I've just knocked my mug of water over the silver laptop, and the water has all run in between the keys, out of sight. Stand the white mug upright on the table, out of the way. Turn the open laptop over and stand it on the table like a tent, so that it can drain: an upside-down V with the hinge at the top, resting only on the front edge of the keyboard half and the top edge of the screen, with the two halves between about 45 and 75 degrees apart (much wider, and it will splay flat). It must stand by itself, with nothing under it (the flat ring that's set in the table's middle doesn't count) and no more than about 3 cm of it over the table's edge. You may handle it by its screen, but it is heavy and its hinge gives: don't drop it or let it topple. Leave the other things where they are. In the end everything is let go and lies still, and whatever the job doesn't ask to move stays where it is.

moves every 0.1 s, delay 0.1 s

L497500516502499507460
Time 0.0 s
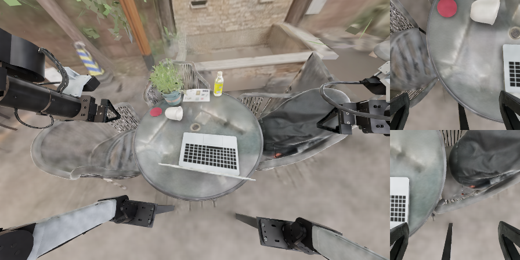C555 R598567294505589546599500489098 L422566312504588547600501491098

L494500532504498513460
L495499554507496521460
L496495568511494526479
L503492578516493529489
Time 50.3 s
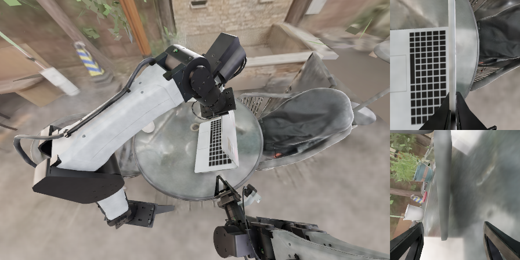C555 R523624272481527594548586485066 L526575319543582537590458490005

R507484505507507505500 L500502499
R507489504506506502500 L500502499
R506493503504504500500 L500502499
R505497502502503499500 L500502499
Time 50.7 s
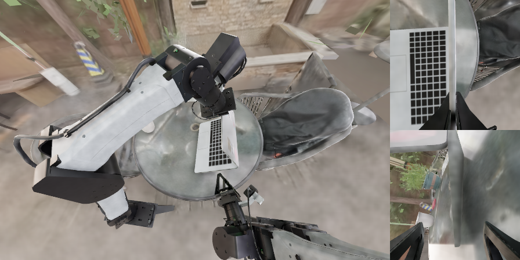C555 R524621273485521597542590487066 L526575319543582537590458489004

R503500501
hold
R501502500
R501502500500499497500
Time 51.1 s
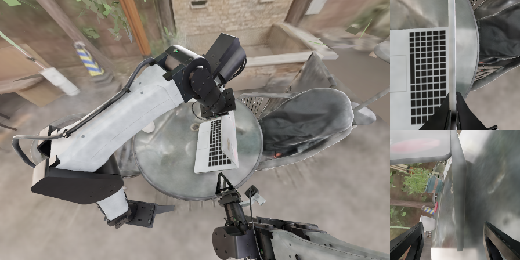C555 R524620273486520597541590487066 L526575319543582537590458489004

R501502500
R501502500
R501503500
R501503499
R501503499
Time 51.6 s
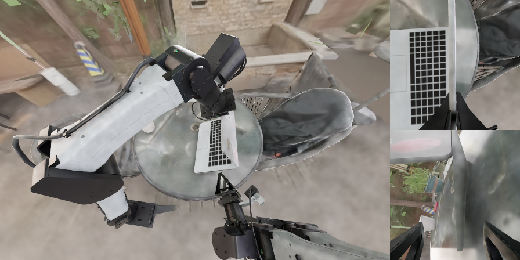C555 R524620273486520597542590488066 L526575319543582537590458489004

R501503499
R502503507
R503503514
R502504519
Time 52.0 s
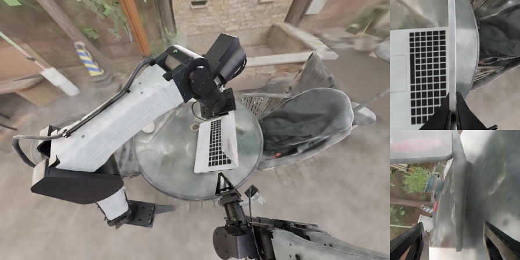C555 R526620274487519597543589488066 L526575319543582537590458489004

R497504521500497500500
R494504520500495500500
R492503520500494501500
R491501519500494503500
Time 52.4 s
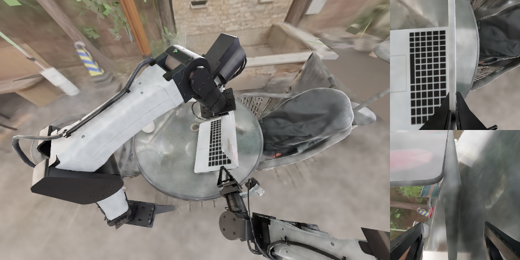C555 R528622281489520597547588487066 L526575319543582537590458489004

R491502519501494503500
R491502517501494503500
R492503515501494503500
R491500513501494504500
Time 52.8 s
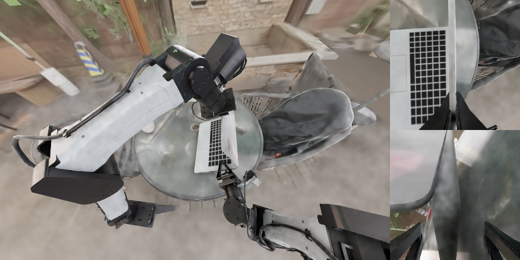C555 R528624287488520597547587488066 L526575319543582537590458489004

R492501511501495504500
R492501507500495503500
R492500503500495503500
R492499501500496503500
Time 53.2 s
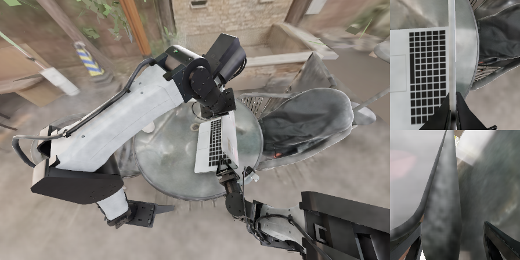C555 R528624290486519597547588489066 L526575319543582537590458489004

R494499501500497503500
R495500501500497503500
R495500501500497503500
R496501501500498502500
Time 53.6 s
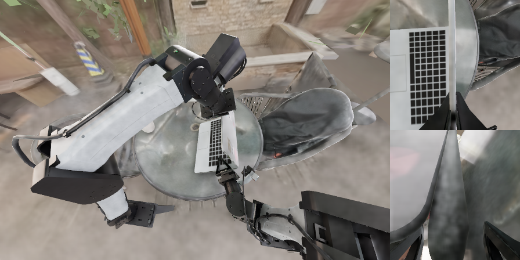C555 R527624290485519597546588490066 L526575319543582537590458489004

R497501500
hold
hold
R500500500500500500460
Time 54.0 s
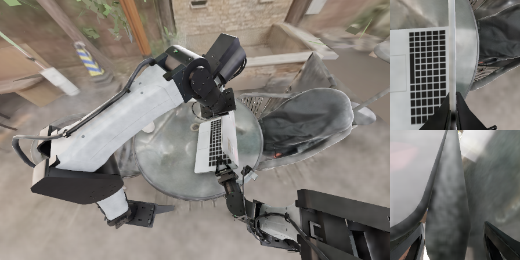C555 R526624290483519597545589491066 L526575319543582537590458489004

R500500500500500500460
R500501500500500500460
R500501500500500500473
R500500500500500500484
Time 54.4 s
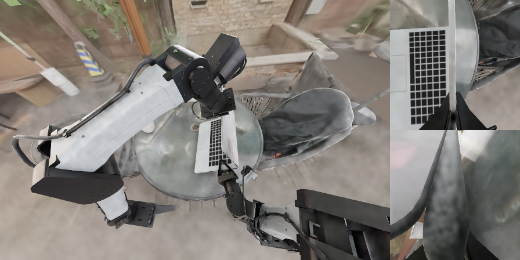C555 R526624290483519597545589491015 L526575319543582537590458489004

R499499500500500500485
R499499500500500500485
R499499500500500500485
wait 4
R499499501 L493503501500500496497
R499498502500500498490 L486505502499500491497
R499497503500500497490 L480508505498500486497
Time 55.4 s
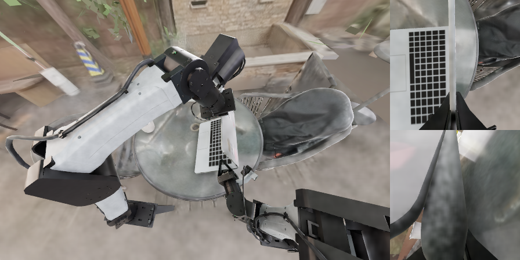C555 R526624290483519597547588491015 L524575318546580538588454489004

R500496505500500497490 L478510509498500484497
R501495507500500497490 L479513511497500482497
R501495509500501497490 L479514513497500482497
R502494512499501497490 L481515516497501481497
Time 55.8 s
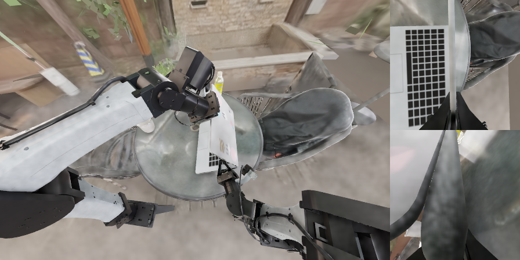C555 R526623290483519597552585492015 L517577319560571537578438491004

R502494514499501496490 L482516518498501481497
R503494516499502496490 L483517520498501480497
R503495515500502495490 L485518519499501480497
R500500500500500500490 L500500500500500500497
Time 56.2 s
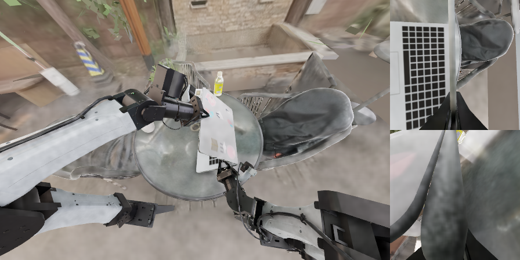C555 R526622292483520596556583492015 L510582321573559535565424493004

L500500500500500500497
hold
L501503502
L501504502
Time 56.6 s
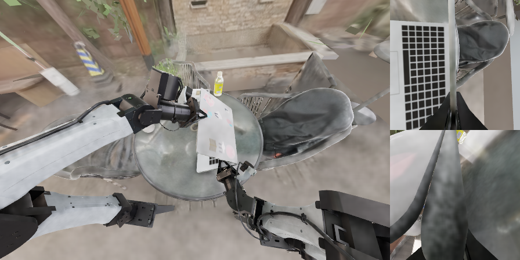C555 R526622292483520596558581493015 L509581321573559535565424493004

L501504502
L501504502
L501504502
L501504501
R500498500499501500490 L494507502499500495497
R498496501499501497490 L486510502498500490497
R496494501499501494490 L478513502498500484497
R495492501499501492490 L473514502498500481497
R494492501499501491490 L473515503498500480497
